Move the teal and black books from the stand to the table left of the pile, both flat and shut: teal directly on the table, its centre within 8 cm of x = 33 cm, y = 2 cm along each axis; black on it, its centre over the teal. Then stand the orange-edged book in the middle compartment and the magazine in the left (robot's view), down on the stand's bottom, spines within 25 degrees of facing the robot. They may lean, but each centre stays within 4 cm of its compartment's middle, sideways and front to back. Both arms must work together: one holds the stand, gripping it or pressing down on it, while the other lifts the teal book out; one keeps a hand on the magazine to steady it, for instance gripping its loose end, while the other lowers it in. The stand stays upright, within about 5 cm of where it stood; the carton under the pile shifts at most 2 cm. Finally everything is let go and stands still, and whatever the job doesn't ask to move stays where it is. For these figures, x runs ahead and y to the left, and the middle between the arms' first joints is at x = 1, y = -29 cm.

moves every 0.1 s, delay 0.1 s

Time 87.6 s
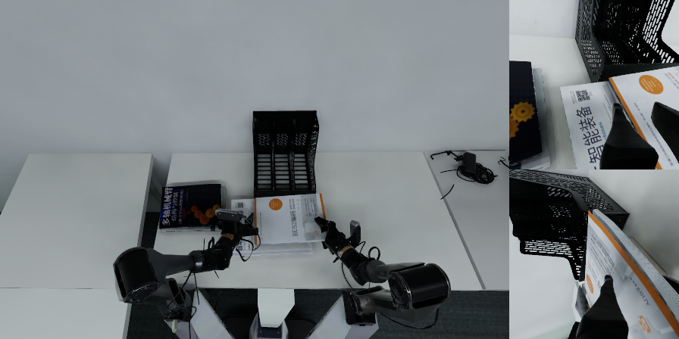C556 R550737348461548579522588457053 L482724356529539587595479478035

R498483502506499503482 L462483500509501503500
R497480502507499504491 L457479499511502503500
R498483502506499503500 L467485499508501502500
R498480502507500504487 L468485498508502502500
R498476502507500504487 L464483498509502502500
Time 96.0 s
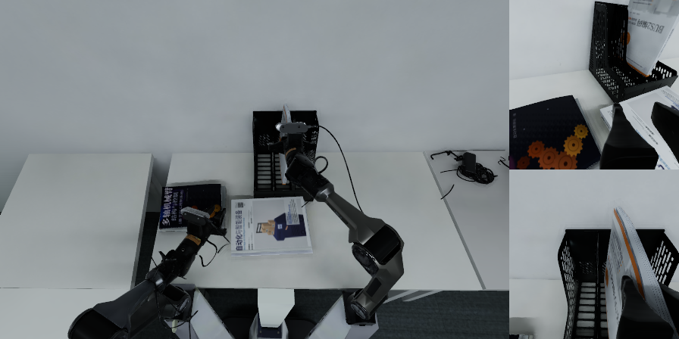C556 R529680406504545589600499497015 L460710356535521591594489466035

R507534505500503505490 L504509495496500502500
R509534504500503505490 L507519490491499503500
R511534504501503505490 L511530485486499504500
R511528503501503504490 L513539482483499504500
R511521503501503504490 L513545482482499505500
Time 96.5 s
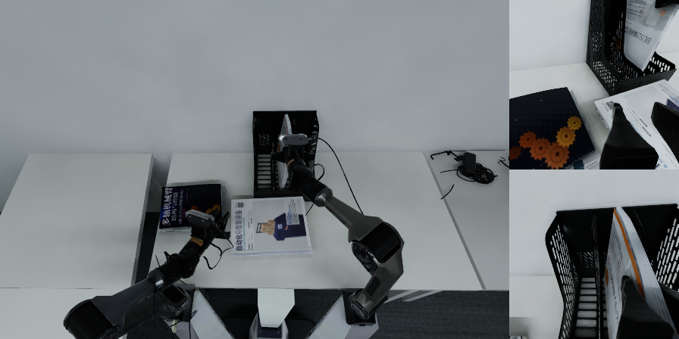C556 R531695407501545589600504496015 L463714352535528590594488467035

R510512503500503503490 L510538486486499504500
R511506503500504502490 L507533489490499503500
R512505503500504501490 L507532491492499502500
R512505502500505501536 L505527494495499501500
R511504501500505501536 L503521496497499501500
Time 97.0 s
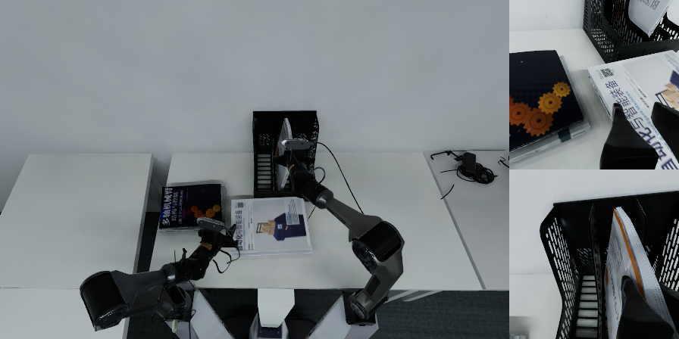C556 R531699408498543590600507498019 L467729347532545584595487471035

R511504496499505500527 L502512498
R511507492497505499507 L502506498
R512505479496505499500 L501504498
R513503470496506498500 L501504497
R511505468495505498500 L500504497
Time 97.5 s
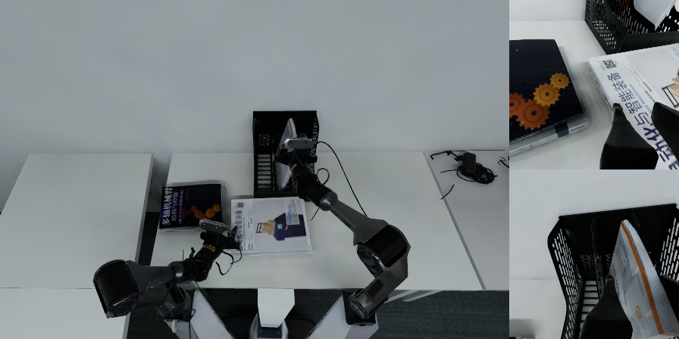C556 R531693405497540592599510499050 L468733347531546583595487472035

R512507471495506498500 L500504497
R513510475494506497500 L500503498
R513512478494507497500
R514514482494507497500
R513516485494506497500
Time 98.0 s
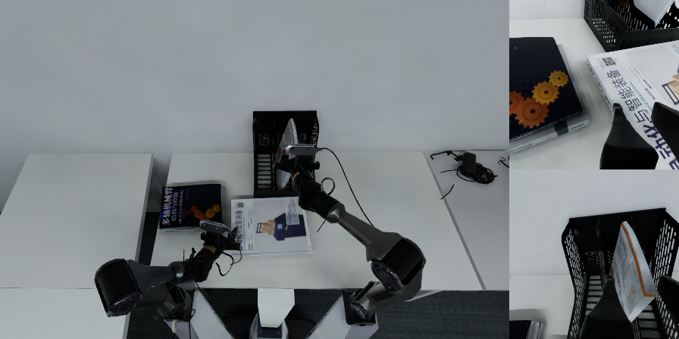C556 R531688395496539592599511500050 L468734347531547583595488472035

R513517487494506497500
R513517488494506496500
R513517489494507497500
R513517489494507497500
R512518489494506497500
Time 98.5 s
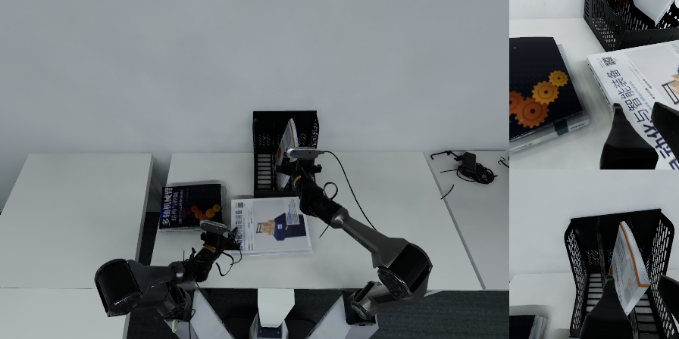C556 R531685390496539592599511500050 L468734347531547583595488471035

R512519492494506496500
R512520495494506496500
R512521497494506496500
R512521497494506497500
R511521497494506497500
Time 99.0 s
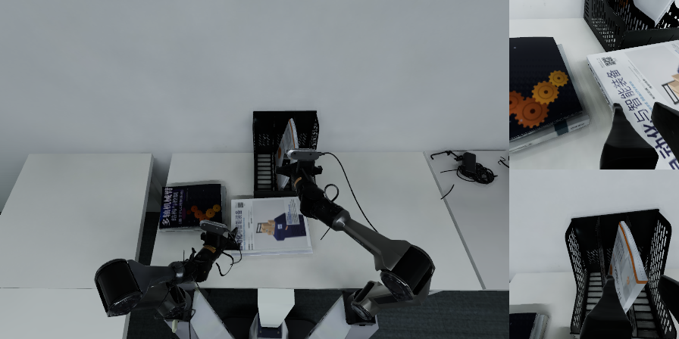C556 R531685389496539592599511500050 L468734347531547583595488471035

R511521497494506497500
R509517498495505497500
R506513499497503498500
R502508500498502498500
R500506501
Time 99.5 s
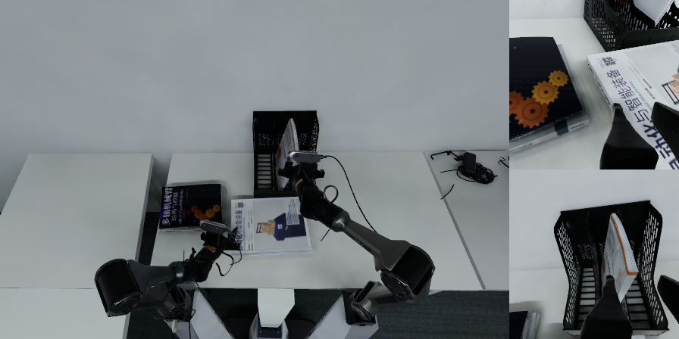C556 R535689387501543590599509495050 L468734347531547583595488471035

R499503501
hold
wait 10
R501501499
R502502499499500501500
R508509497497501503540
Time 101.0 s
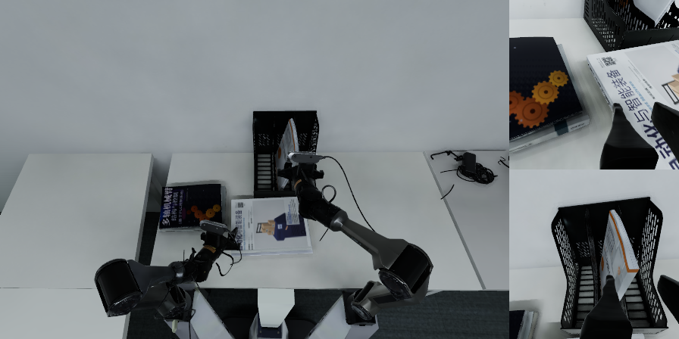C556 R535690388502544590600508494050 L468734347531547583595488471035

R513517495494501506540
R521526491491503510534
R526530488490504513515
R522524489492503512505
R521524488492504513500
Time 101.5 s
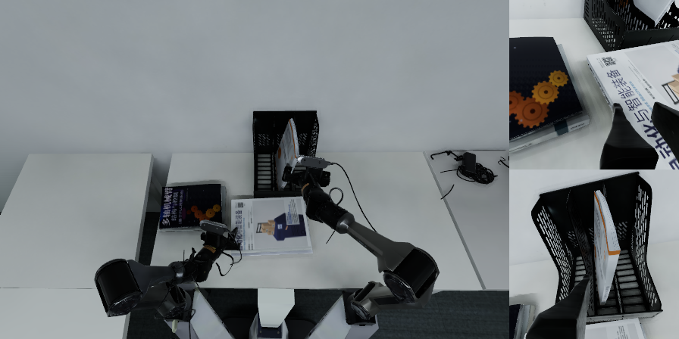C556 R541699384502552585598515488099 L468734347531547583595488471035

R522525485491504515500
R521524486492504514500
R522524484492506516500
R523525481492507517500
R518519484494506515500
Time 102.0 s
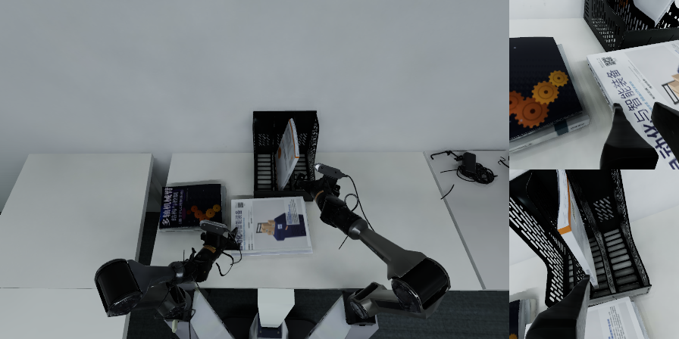C556 R550711378499562578593530478099 L468734347531547583595488471035

R518520483495507516500
R519521480495508519500
R522522477495511522500 L500502500
R522522476495512522500 L499504500
R521519477497513522500 L499511500
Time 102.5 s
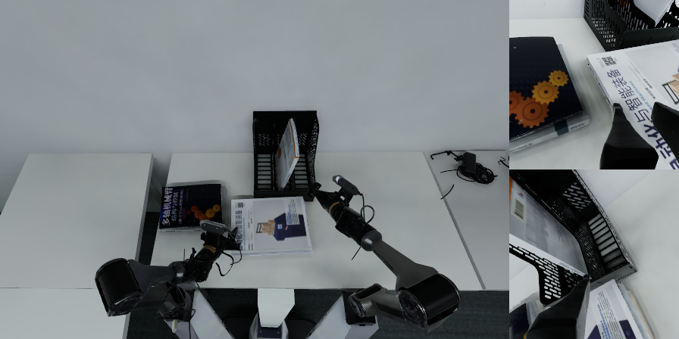C556 R558721369494568573579548462099 L468734347531547583595488471035

R520517477498513522500 L498517500
R519515478500514522500 L499516501
R518513479501515522500 L500512501
R517513480502516522500 L510506502
R517512480503517521500 L518502503
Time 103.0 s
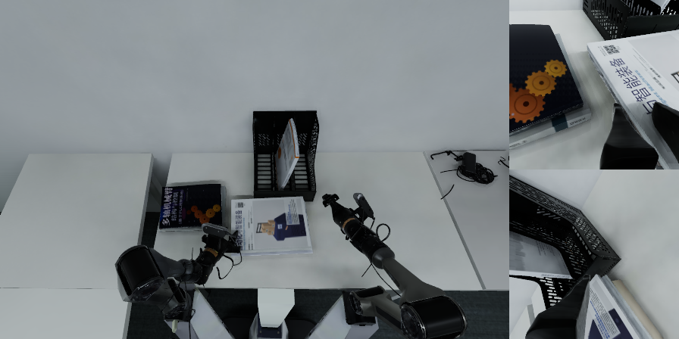C556 R566729359489569572554565446099 L468740346531547582595489470035

R514517482503516519500 L527499503
R512519486503514516500 L529499504
R509515491504511512500 L526499503
R507514494503508509500 L524500502
R505513496502506507500 L521500501
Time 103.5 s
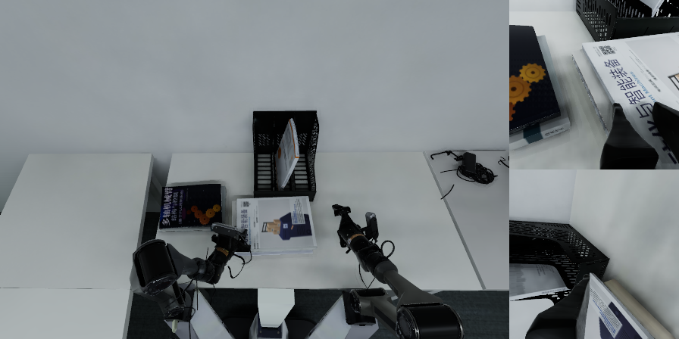C556 R569737352488565575525575438099 L477740347530546583595488472035

R504512496502505506500 L519500501
R503510497502504505500 L517500500
R503508497502504504500 L516500500
R503507498501504503500 L514500500
R503507498501503502500 L513500499
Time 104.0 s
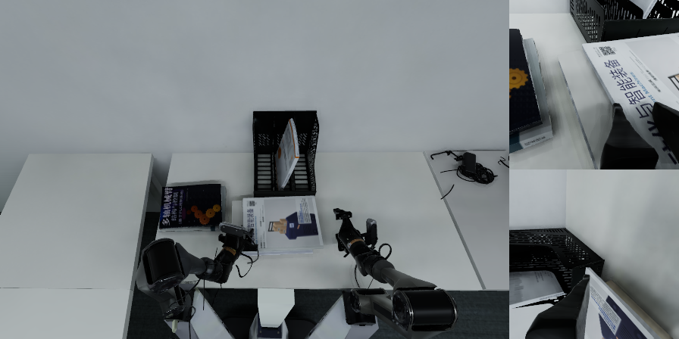C556 R569742351488564576516576437099 L482740348530546584595489472035

R503507497501503502500 L512501499
R502507497501502502500 L512501499
R502504498 L510501499
R502502498 L508501498
R502500499 L506501498
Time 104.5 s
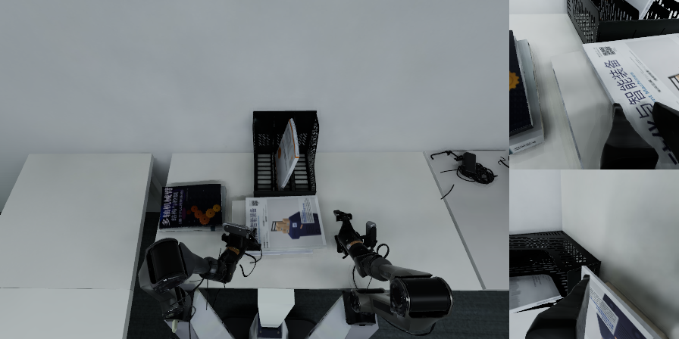C556 R569744350488565575513576437099 L485740348530545584595489472035

R503500498 L506501498
R503500498 L506501498
R502500498 L506501498
L505501499
L503501499
